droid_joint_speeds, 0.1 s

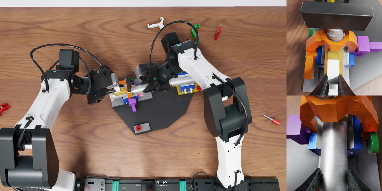R joints 21 129 98 -58 -46 -80, 359 16 69, -25 67 -70, 97 24 -11, 30. L joints 0 97 62 -41 44 70, 333 133 115, 16 -68 -71, -97 -23 0, 12. Camera 41 24 908, 32 0 -95, 0 -100 0

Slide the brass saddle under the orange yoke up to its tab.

[0.00, 0.00, 0.00, 0.00, 0.00, 0.00, 1.00, -0.03, 0.03, 0.02, -0.01, -0.05, -0.06, 1.00]
